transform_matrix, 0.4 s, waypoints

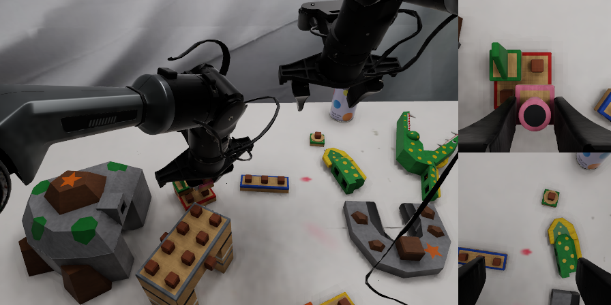R 447 -156 192, 36 0 -93, 3 -100 1, 75. L 396 52 67, 30 18 -94, 48 -88 -2, 30. Camera 27 -15 471, 73 4 -68, 0 -100 -5
right matrix: 0.931 0.031 0.364 0.447 0.034 -0.999 0.000 -0.156 0.364 0.012 -0.931 0.192; gripper: 0.075
left matrix: 0.825 0.482 0.295 0.396 0.448 -0.876 0.180 0.052 0.345 -0.016 -0.938 0.067; gripper: 0.030

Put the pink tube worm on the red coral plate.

right matrix: 0.931 0.030 0.364 0.447 0.032 -0.999 0.000 -0.156 0.364 0.012 -0.931 0.192; gripper: 0.076
left matrix: 0.816 0.482 0.318 0.398 0.451 -0.876 0.170 0.050 0.361 0.005 -0.933 0.061; gripper: 0.019
